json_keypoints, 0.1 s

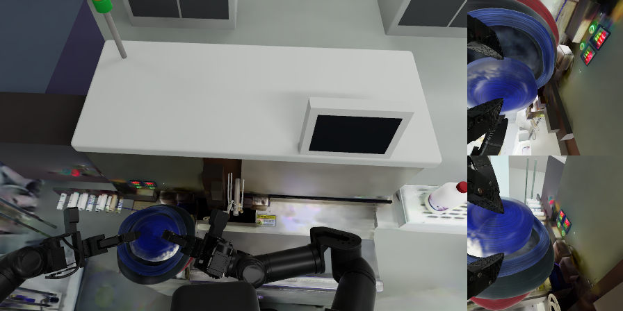R 348 159 278, 45 64 -62, -7 -67 -74, 66. L 347 280 279, 37 -69 -63, -3 -68 73, 65. Camera 75 -40 1342, 47 -1 -88, -2 -100 -1
{"right": {"points": [294.8, 82.5, 353.1, 351.6, 188.2, 310.1, 345.2, 130.6, 246.3]}, "left": {"points": [303.5, 362.2, 353.8, 346.2, 250.5, 309.8, 348.6, 308.8, 247.3]}}

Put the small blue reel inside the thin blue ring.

{"right": {"points": [291.6, 96.4, 362.3, 346.9, 202.7, 321.5, 343.0, 151.0, 260.3]}, "left": {"points": [301.4, 353.1, 356.7, 341.0, 240.1, 315.8, 344.5, 292.1, 254.6]}}
